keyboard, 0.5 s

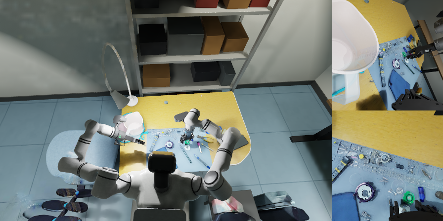R 165 1148 483, 0 100 0, 93 0 37, 45. L -114 1055 425, 76 65 -2, 59 -71 -37, 4. Camera 1195, 2 85 53, 100 -3 0

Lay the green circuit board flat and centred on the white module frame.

R> d14 r1 w2 q6 x1 L> x1
